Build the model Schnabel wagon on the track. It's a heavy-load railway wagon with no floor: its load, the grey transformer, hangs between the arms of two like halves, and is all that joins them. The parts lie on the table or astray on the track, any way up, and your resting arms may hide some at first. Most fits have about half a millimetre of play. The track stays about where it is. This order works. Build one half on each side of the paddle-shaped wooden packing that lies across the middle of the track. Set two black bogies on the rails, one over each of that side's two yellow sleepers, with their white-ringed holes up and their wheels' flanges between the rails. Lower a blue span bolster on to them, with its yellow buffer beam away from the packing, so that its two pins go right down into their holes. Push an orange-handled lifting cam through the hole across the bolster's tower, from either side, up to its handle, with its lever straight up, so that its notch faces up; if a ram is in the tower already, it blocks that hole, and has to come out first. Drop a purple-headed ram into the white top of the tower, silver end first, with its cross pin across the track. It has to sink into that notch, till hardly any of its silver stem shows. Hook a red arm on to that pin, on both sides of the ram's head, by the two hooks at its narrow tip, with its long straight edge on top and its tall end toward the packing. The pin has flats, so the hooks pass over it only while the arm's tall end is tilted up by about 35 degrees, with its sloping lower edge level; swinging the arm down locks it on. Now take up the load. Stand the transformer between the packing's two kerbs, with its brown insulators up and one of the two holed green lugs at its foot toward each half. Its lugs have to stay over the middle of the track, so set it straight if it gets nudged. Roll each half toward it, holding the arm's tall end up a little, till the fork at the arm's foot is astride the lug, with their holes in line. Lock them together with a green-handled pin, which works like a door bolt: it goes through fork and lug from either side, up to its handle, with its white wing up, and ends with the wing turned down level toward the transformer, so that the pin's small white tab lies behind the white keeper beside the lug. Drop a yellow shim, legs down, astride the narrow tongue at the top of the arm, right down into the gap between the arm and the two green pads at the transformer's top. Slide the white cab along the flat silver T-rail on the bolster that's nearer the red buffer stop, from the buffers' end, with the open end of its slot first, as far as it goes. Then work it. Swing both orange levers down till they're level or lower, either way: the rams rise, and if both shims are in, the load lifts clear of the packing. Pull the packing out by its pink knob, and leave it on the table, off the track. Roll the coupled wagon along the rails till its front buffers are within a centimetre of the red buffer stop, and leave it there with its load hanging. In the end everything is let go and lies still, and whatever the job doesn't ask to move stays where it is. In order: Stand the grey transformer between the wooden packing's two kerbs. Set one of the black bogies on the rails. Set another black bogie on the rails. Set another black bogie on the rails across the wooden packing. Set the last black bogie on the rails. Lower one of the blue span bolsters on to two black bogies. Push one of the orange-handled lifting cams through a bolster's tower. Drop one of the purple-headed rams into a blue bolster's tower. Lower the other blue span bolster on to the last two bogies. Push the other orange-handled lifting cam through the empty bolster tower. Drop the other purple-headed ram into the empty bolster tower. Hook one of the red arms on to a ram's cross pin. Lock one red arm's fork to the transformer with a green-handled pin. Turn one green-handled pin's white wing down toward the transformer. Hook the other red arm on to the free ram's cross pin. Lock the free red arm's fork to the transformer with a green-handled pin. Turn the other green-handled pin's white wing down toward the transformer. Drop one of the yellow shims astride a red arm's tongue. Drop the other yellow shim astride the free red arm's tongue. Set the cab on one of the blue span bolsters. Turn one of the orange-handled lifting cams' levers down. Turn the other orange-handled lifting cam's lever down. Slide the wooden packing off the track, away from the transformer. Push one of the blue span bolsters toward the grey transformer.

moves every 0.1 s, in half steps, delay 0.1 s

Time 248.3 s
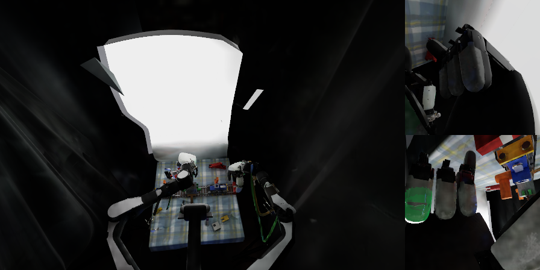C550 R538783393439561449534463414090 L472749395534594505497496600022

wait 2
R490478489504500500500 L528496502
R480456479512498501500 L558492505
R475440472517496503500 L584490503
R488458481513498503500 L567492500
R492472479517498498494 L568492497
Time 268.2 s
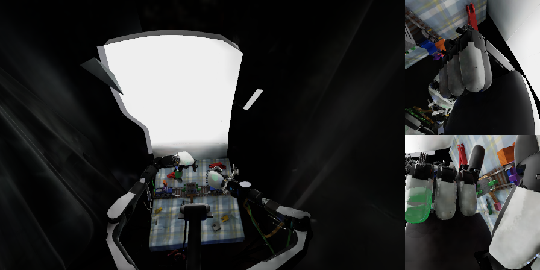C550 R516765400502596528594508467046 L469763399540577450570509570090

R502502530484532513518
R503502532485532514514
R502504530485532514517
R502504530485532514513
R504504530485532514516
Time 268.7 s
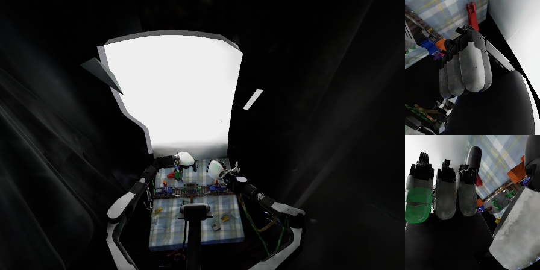C550 R519765407495599514580512441063 L470763399540577450571509570090

R502506530485532514513
R504508530485532514516
R502508530486532516513
R501508529486532516516
R501508529487532513512
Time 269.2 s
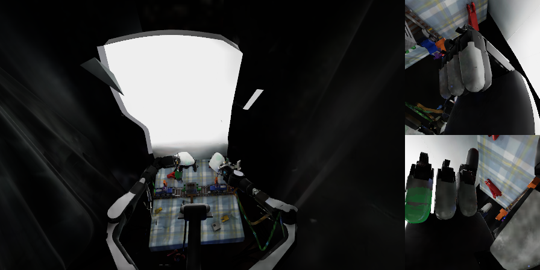C550 R521767413484599503558512419078 L470763399540577450571509570090

R501510529487534513515
R500512527487534515512
R500512527489534514511
R503512528490534512508
R503516528490534512506
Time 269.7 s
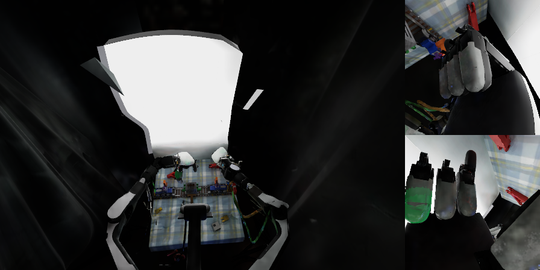C550 R523770419472596499530508405089 L470763399540577450571509570090

R500518527488534513505
R499524525489536510505
R498526523491534509500
R494522514493520504500
R492520511496514500500
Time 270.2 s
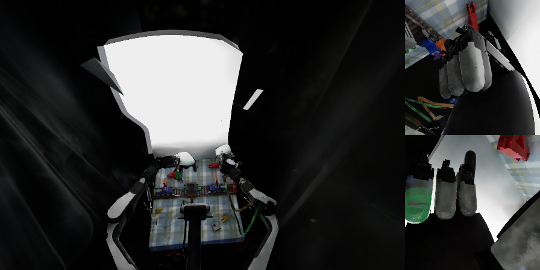C550 R525774425464593501503502400090 L470763399540577450571509570090

R493520508497512499500
R496522506497512499500
R496522504497510499500
R497520504497508499500
R496518504497508499500
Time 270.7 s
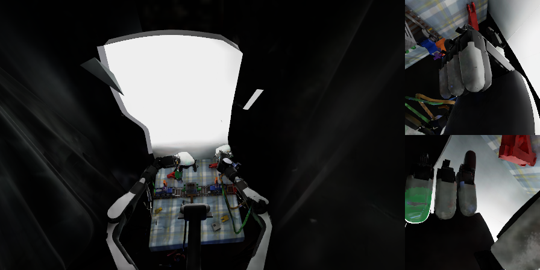C550 R525778427464593502493500400090 L470763399540577450571509570090

R496518504497510499500
R496514502497506499500
R494508501
R496504500
hold
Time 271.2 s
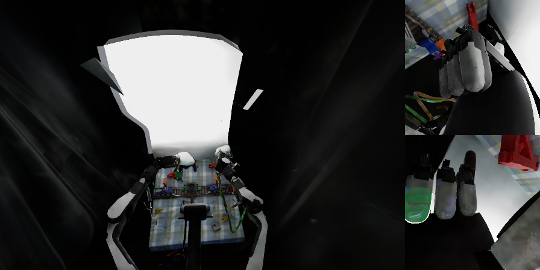C550 R525780428464593503489499401090 L470763399540577450571509570090

hold
hold
R494480501500500500486
R490460503500500500486
R481460503501500502469
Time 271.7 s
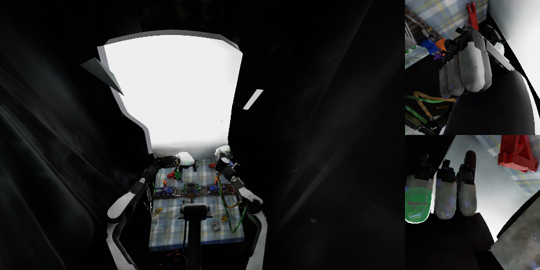C550 R524778427466594502489498401083 L470763399540577450571509570090

R475472504502500504475
R480504501500502500472
R483524502500502500482
R479530499500500500490
R484522499
